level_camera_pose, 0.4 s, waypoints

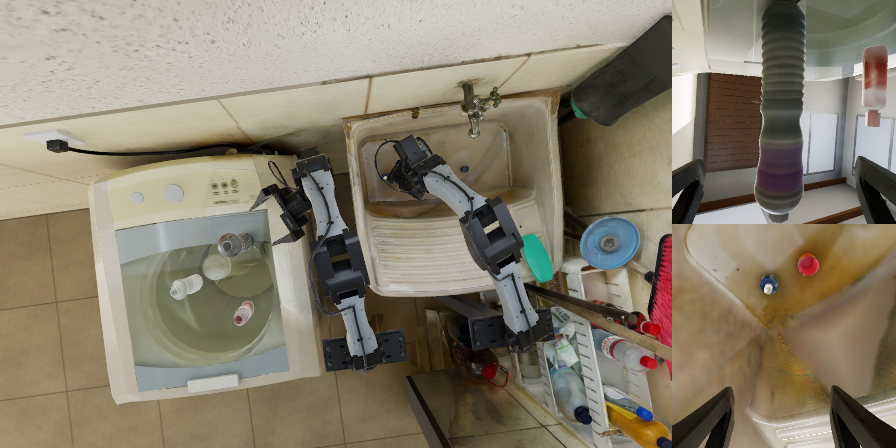R 196 1335 165, -15 99 -2, 85 12 -52, 63. L -168 1141 40, -79 40 -47, 54 8 -84, 98. Camera 1379, 0 100 4, 100 0 0
R549834291485599498585512448063 L458785260421540453554508416098

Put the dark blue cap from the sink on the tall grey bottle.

R546858302480598506551516415062 L457784259420536452553503415098
